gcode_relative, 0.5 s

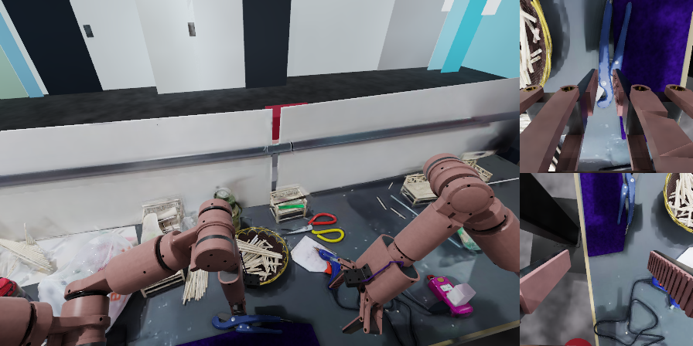R 309 -158 182, -3 38 -92, 100 8 0, 81. L 355 52 89, 2 -9 -100, -99 -11 -1, 17. Base. Camera 55 2 716, 81 1 -59, 1 -100 0

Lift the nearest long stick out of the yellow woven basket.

T2 G91 G1 X87.5 Y41.9 Z15.8 A0.4 B-0.5 C-4.7 S17.9
